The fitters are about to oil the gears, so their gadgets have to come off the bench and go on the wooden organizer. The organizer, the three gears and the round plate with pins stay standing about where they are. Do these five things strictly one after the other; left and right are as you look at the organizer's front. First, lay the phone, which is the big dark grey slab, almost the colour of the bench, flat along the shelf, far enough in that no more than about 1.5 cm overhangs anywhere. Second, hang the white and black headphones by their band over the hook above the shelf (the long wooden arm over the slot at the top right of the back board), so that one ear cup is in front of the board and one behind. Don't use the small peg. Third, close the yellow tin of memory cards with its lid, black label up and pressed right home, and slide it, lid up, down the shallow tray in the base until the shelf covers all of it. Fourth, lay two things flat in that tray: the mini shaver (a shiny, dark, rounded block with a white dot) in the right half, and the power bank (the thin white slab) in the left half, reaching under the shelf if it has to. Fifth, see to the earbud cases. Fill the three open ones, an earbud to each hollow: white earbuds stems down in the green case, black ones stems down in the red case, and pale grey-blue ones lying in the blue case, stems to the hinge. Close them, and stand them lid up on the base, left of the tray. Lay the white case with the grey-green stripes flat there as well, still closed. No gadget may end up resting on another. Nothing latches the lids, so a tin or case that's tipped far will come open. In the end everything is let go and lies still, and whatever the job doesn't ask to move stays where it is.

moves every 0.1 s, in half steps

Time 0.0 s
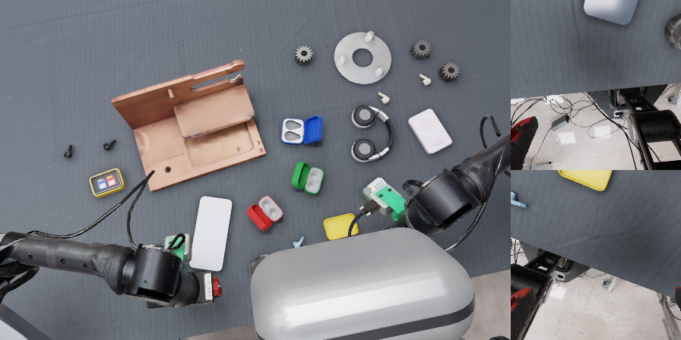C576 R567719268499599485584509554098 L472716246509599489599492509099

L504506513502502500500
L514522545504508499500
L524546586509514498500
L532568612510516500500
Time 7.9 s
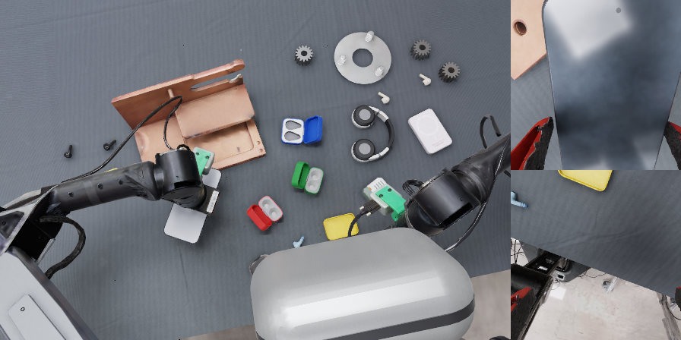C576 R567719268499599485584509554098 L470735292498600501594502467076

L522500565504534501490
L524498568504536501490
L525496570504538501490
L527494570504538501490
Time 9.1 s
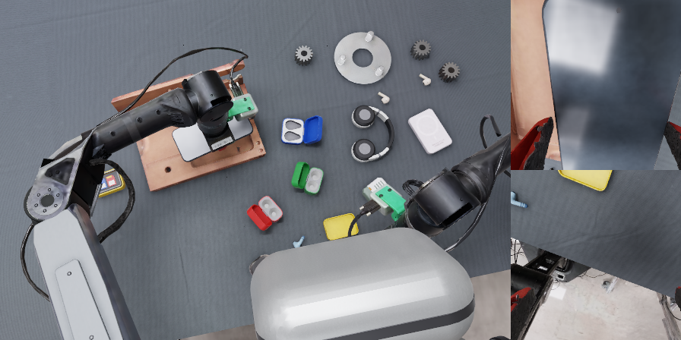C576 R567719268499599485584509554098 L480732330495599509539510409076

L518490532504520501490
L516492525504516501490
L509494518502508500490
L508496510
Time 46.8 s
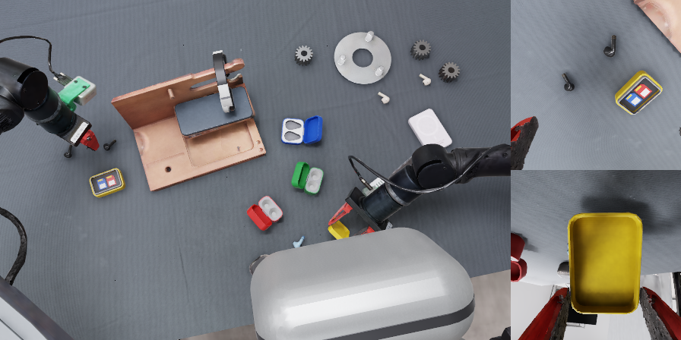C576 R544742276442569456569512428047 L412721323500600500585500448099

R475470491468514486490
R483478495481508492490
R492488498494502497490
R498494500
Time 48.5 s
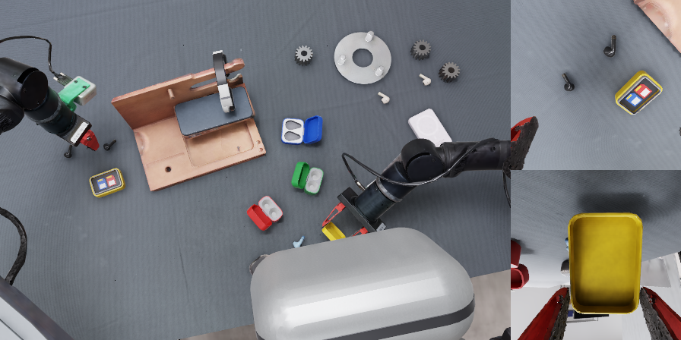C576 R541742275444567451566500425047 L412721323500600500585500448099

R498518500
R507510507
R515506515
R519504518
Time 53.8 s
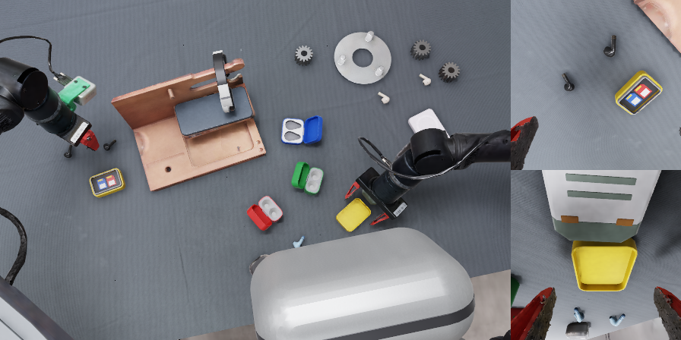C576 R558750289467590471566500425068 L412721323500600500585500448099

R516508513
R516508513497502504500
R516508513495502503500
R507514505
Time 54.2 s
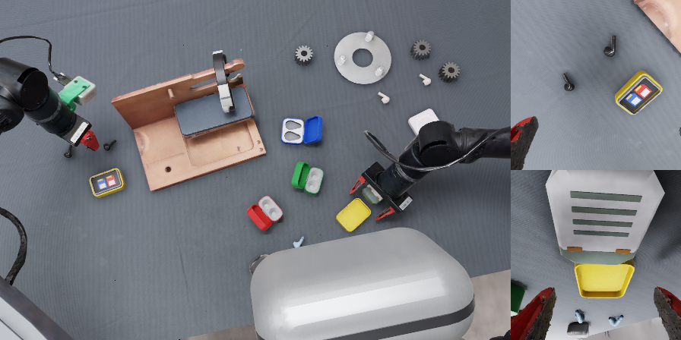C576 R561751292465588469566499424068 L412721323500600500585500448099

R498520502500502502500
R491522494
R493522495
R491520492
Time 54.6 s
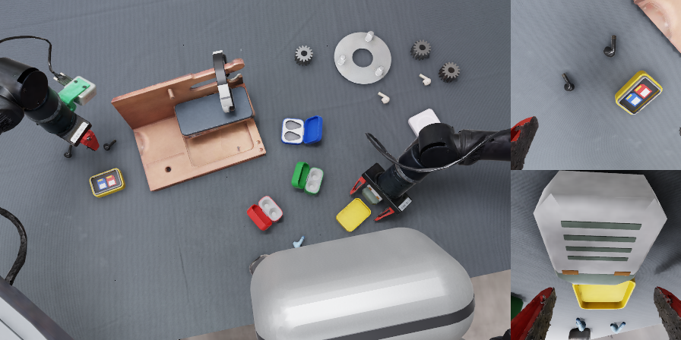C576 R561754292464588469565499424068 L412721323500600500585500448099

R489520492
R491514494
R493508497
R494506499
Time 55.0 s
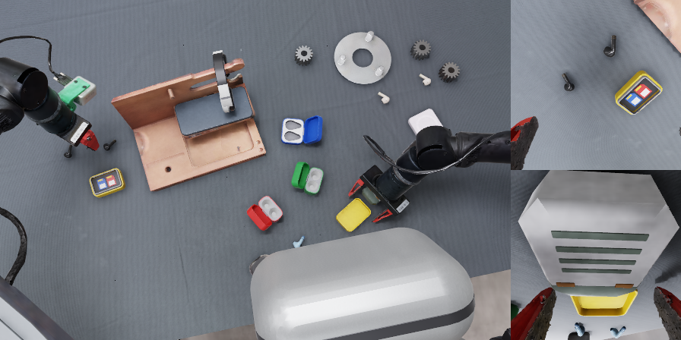C576 R560756291464588469565499424068 L412721323500600500585500448099

R494504499
R493504497502498500460
R494504497502498500460
R494502497500500502460
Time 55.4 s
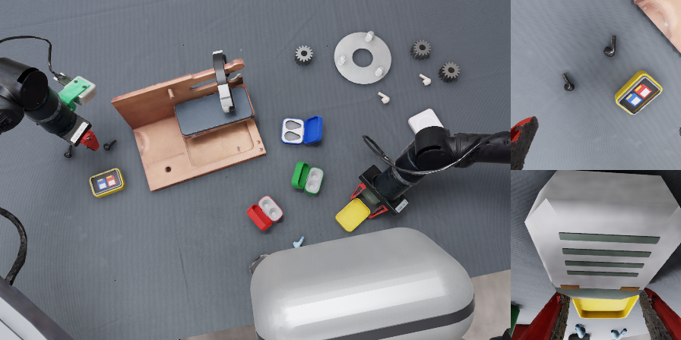C576 R560756292464588470565500424047 L412721323500600500585500448099

R496502497498500500460
R498502498500500500460
R498502498500500500460
R502486498
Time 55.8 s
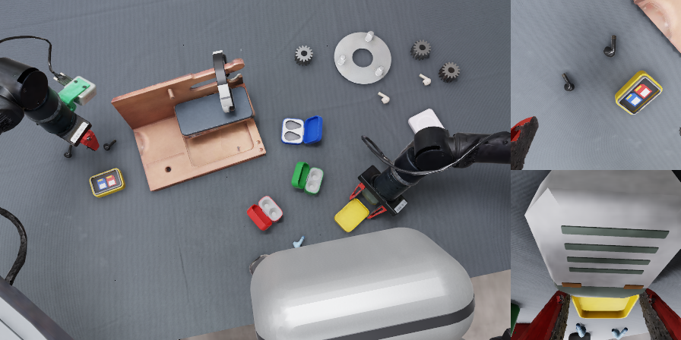C576 R559756291464588469565500424047 L412721323500600500585500448099

R506470499
R505448495
R509434496
R512426482
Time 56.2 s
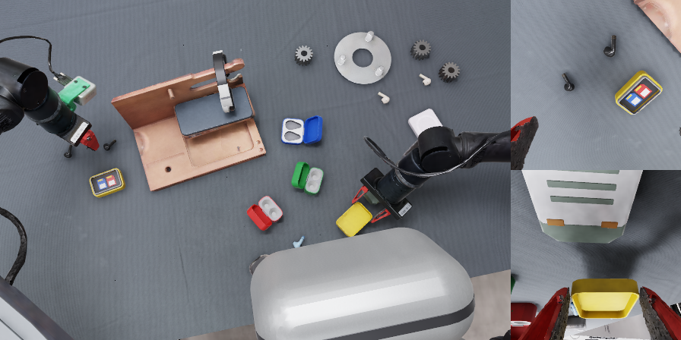C576 R559747288464587468565499424047 L412721323500600500585500448099

R514422468
R516422458
R518422459
R512450480
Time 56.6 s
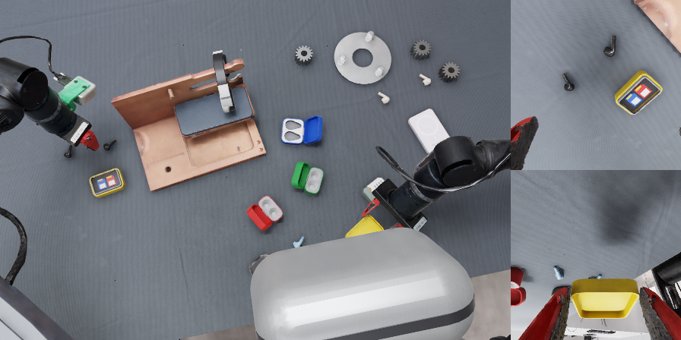C576 R561734278464587468565499424047 L412721323500600500585500448099

R508480502
R505494507
R505496505
R505496507
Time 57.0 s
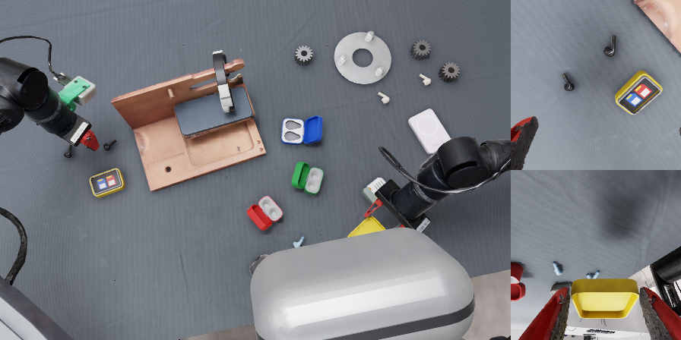C576 R561733278464588468565500424047 L412721323500600500585500448099

R503496507
R503498505
hold
hold
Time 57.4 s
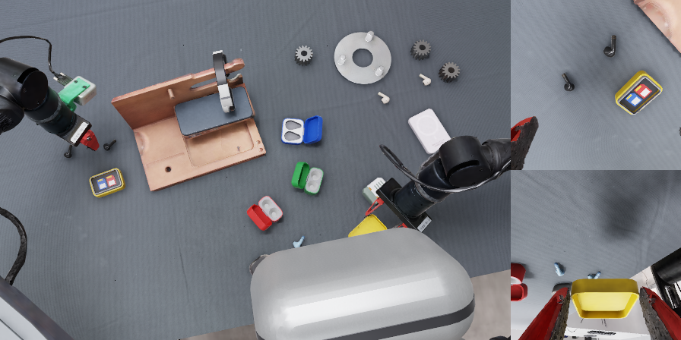C576 R562732279464588469565500424047 L412721323500600500585500448099

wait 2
R498502500502498500490
R492506498508490502490
R484514497515478505490
R475522493520468510490
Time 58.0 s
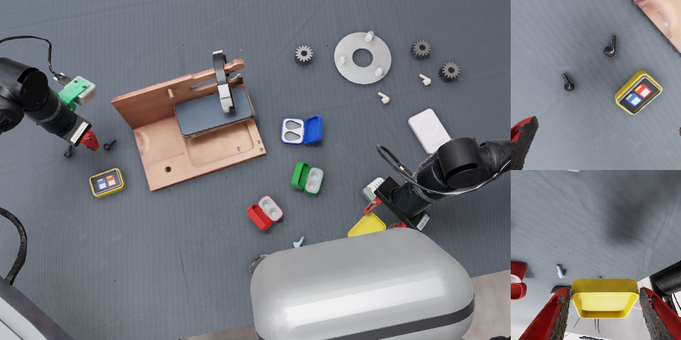C576 R561733281465590474571508431047 L412721323500600500585500448099

R464528487526460513490
R454530483532452516490
R443528479537446519490
R434524475541442522490
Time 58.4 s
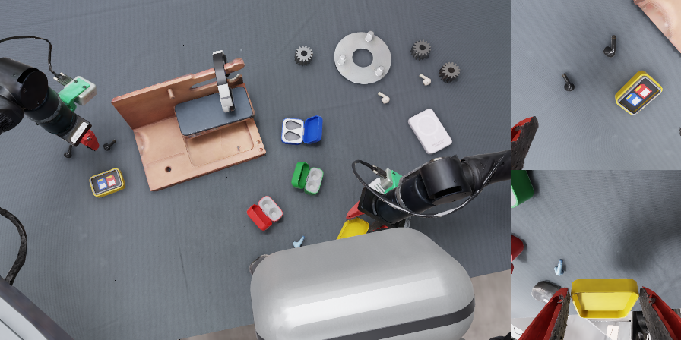C576 R554738281462591484586528458047 L412721323500600500585500448099

R424518469542440524490
R415508465546438527490
R409498462547440529490
R404486457549444532490
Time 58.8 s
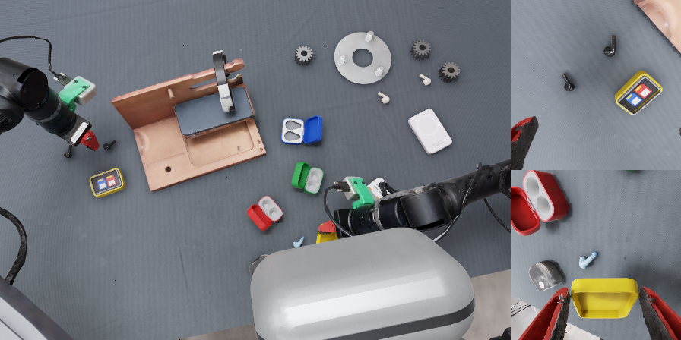C576 R537739278448585500584551517047 L412721323500600500585500448099

R403476453549448532490
R404466449549452534490
R410456450547458533490
R420448452545464533490
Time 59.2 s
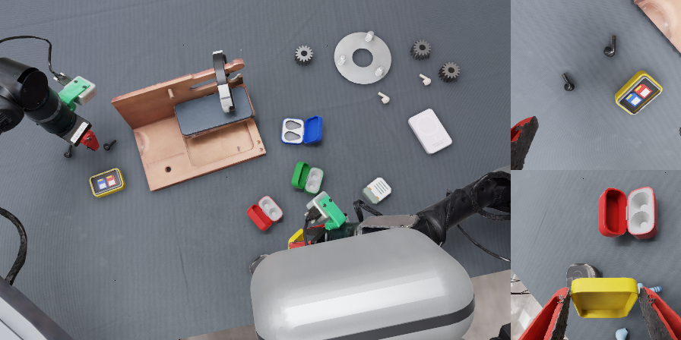C576 R520731272429570511560551561047 L412721323500600500585500448099

R427442456541470530490
R437442459535478529490
R448446464532482526490
R461454468524488521490
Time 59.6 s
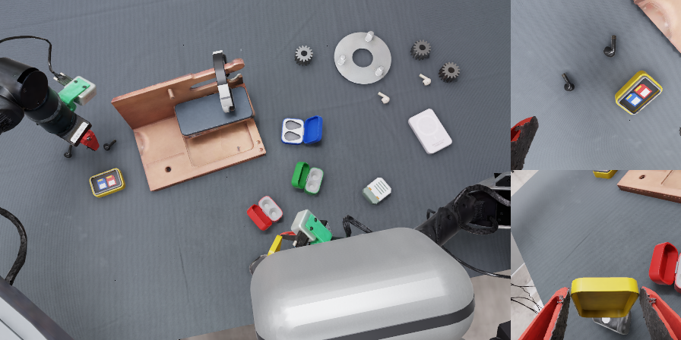C576 R510720267417552517542541581047 L412721323500600500585500448099

R472464474517492516490
R481476482510494510490
R490488488503498505490
R493494493
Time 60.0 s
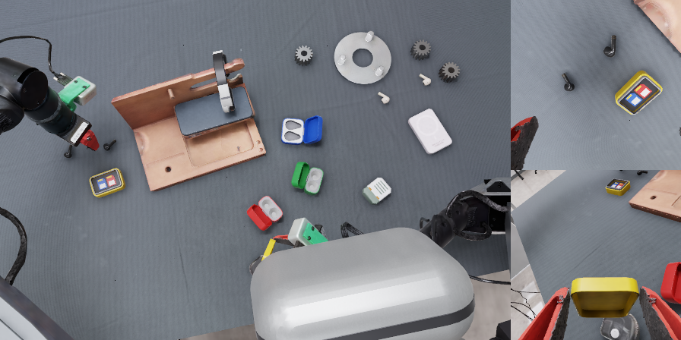C576 R507717265414547518538537585047 L412721323500600500585500448099

R495496493
R495496493
R497498493
R497498493
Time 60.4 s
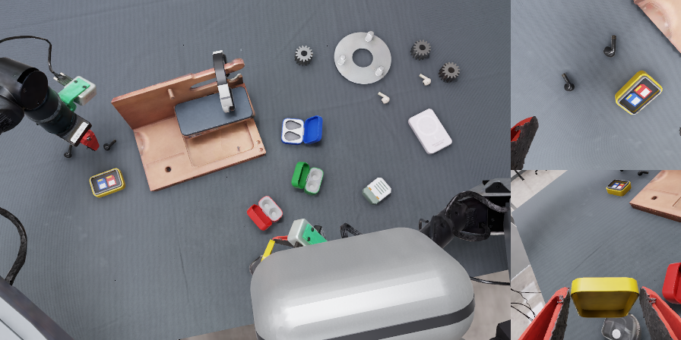C576 R507717265414547518538537585047 L412721323500600500585500448099

R497498495
R498498498
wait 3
R493502503
R474510509505498505490
R445520520511496508490
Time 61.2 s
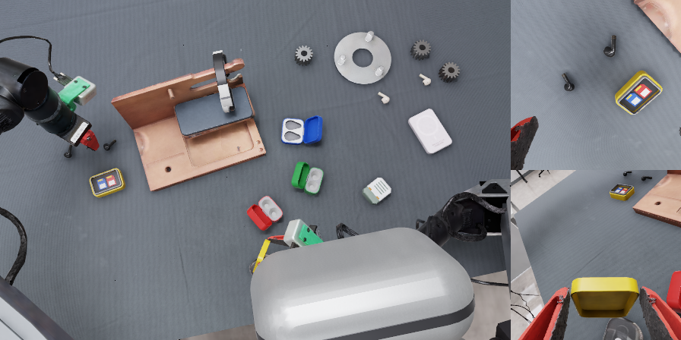C576 R505717265412545518536536586047 L412721323500600500585500448099

R421534528514496511490
R403538528520494512490
R394544524524490513490
R389546517526488513490
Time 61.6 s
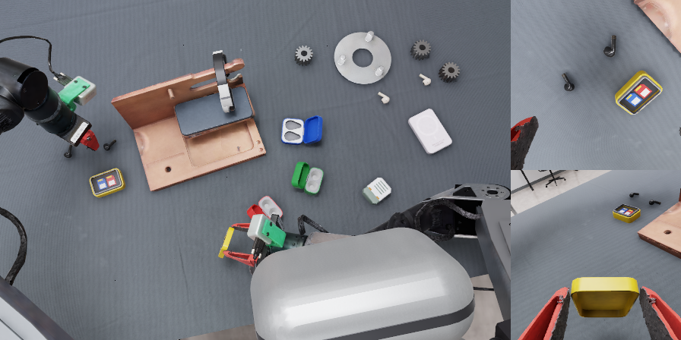C576 R488724272408535520530525592047 L412721323500600500585500448099

R392548512526488511490
R398546503526488511490
R409544497525488509490
R424540492521488506490
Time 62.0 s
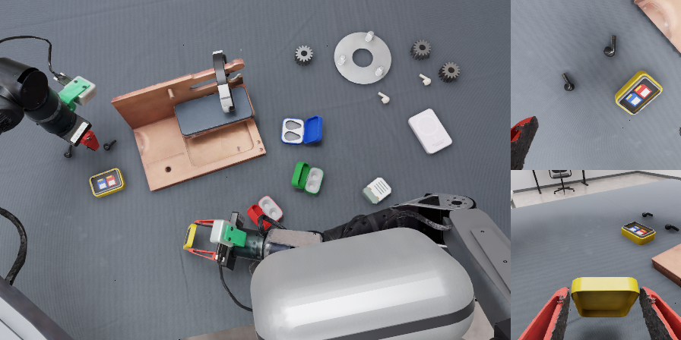C576 R467734274404523518519506598047 L412721323500600500585500448099

R443530489516490503490
R463518491510494502490
R483506495
R494502499
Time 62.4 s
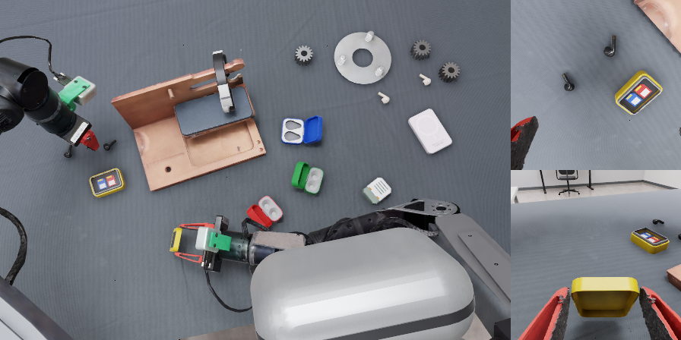C576 R461737273403521516516500599047 L412721323500600500585500448099

hold
hold
hold
hold
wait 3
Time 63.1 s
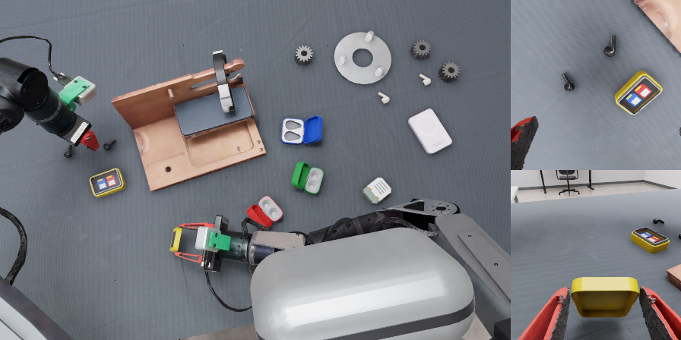C576 R461738273403521515516500599047 L412721323500600500585500448099

R500506500498500500509
R498514498
R500520498
R500520498
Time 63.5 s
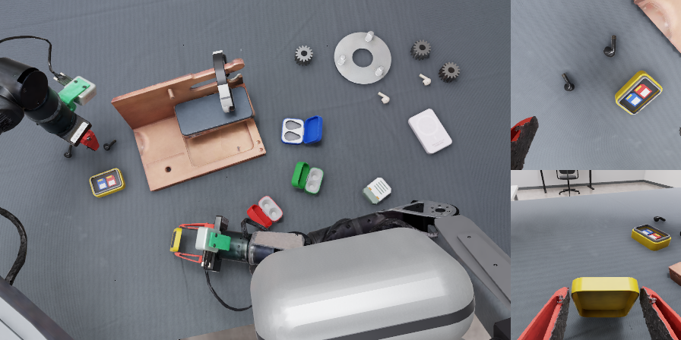C576 R461740273403521515516500599047 L412721323500600500585500448099

R500520498
R500520498
R500516498
R500514498
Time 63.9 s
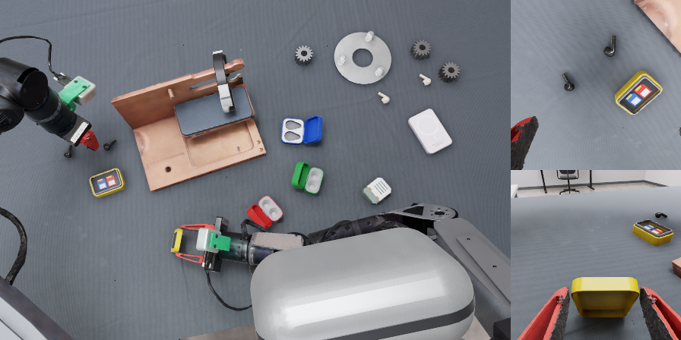C576 R461742273403520515515500599047 L412721323500600500585500448099

R509514498
R518516499
R521516498
R524518501
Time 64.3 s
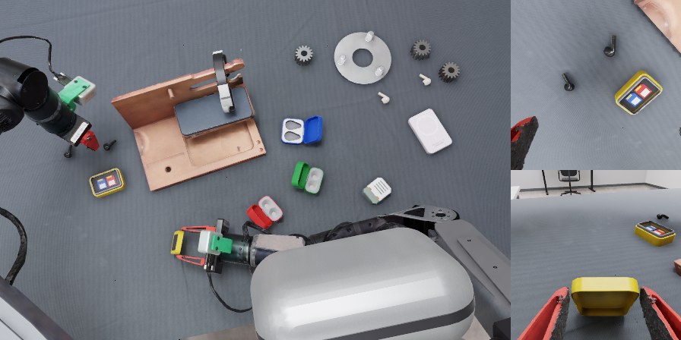C576 R462743272403519515515499599047 L412721323500600500585500448099

R524520501
R526522501
R526524505498502491500
R525526507497504483500
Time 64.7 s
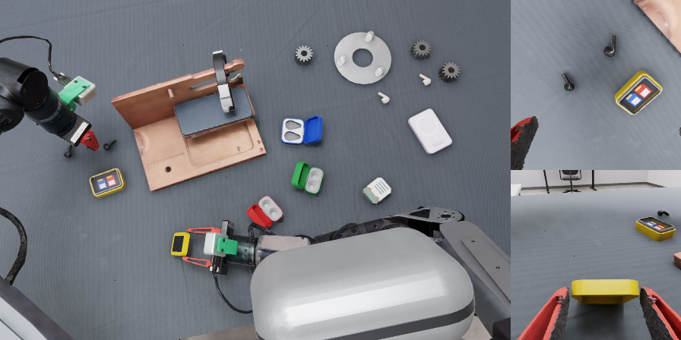C576 R464744271403521514514499599048 L412721323500600500585500448099

R523526508494504477500
R521522508495502475500
R517516507494502477500
R513512507496502477500
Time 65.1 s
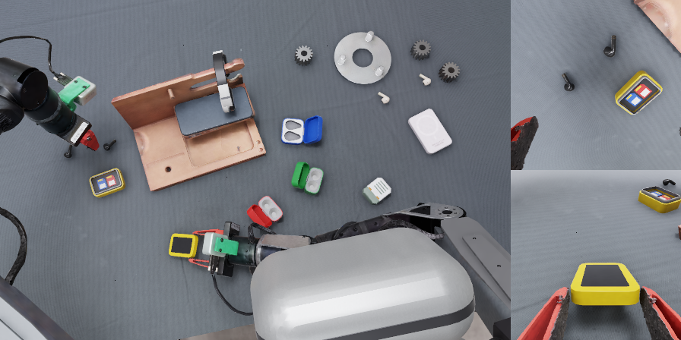C576 R467748270407535514515501599048 L412721323500600500585500448099

R511512504496502477500
R509510504496500477500
R508510502496500477500
R507510503496500477500
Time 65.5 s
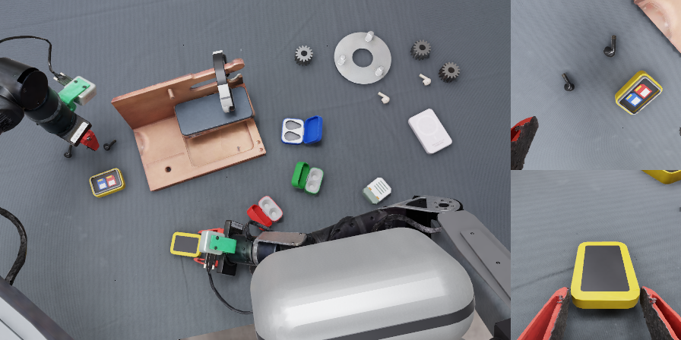C576 R470752271416552513516501599048 L412721323500600500585500448099

R506512503498500477500
R505512505498500477500
R504512503496500477500
R504510503496500477500
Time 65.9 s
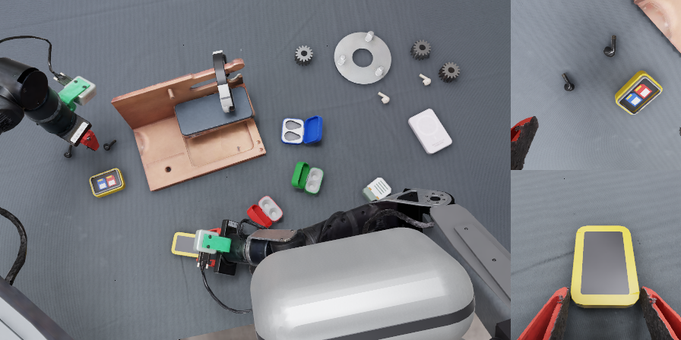C576 R471755271425565511516501599048 L412721323500600500585500448099

R502506502499500475500
R501502504499500475500
R499500504499500485500
hold
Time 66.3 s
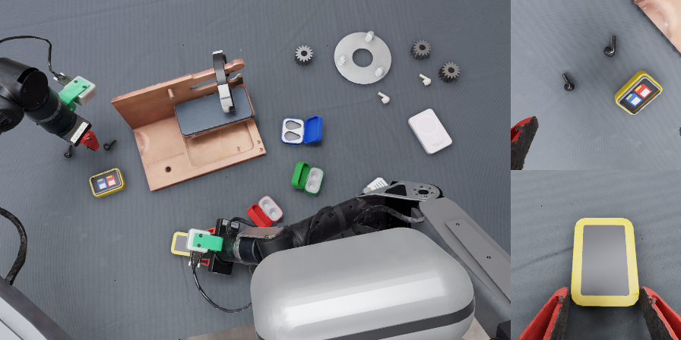C576 R471756271433574510516500599048 L412721323500600500585500448099

R504500503500500498521
R504500503500500498521
R504500503500500498512
hold
